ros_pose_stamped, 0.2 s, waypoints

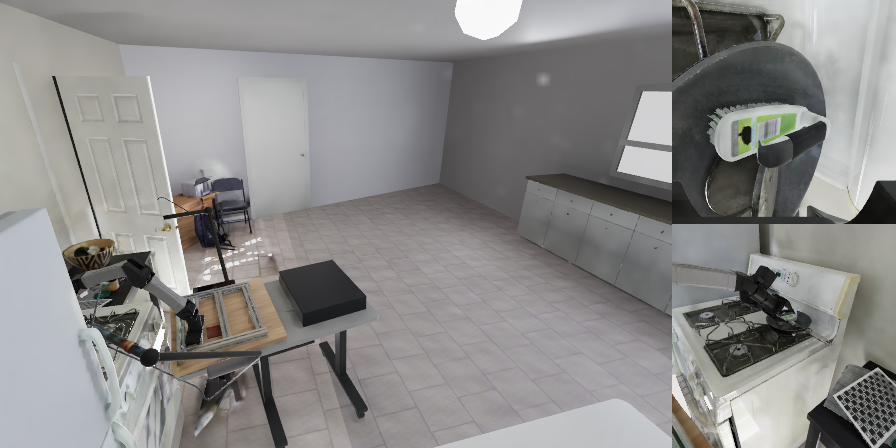R 610 -84 106, 75 -7 -66, 66 -6 75, 45. Camera -344 1457 1047, -23 -90 -38, -97 25 0
pose: {position: {x: 0.6096, y: -0.0841, z: 0.1061}, orientation: {x: 0.673, y: 0.614, z: 0.278, w: 0.304}}
gripper: {position: 0.0454}

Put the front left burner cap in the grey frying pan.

pose: {position: {x: 0.6060, y: -0.0845, z: 0.1032}, orientation: {x: 0.677, y: 0.613, z: 0.273, w: 0.303}}
gripper: {position: 0.0453}
